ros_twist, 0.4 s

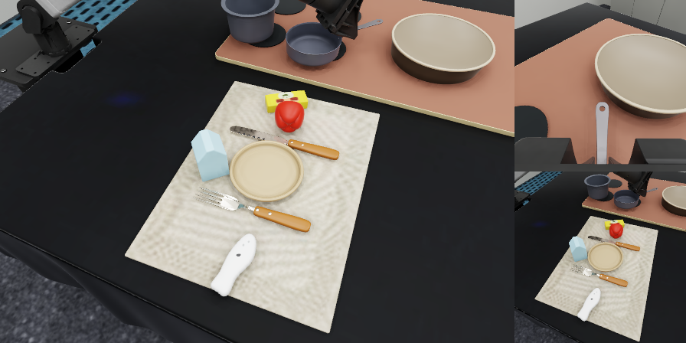R 643 242 49, 66 56 -50, 65 -76 1, 14. Camera 731 -447 468, -25 52 -82, 92 40 -2

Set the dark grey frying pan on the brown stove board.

twist: {linear: {x: 0.000, y: 0.000, z: 0.000}, angular: {x: 0.00, y: 0.00, z: 0.00}}
gripper: {position: 0.000}
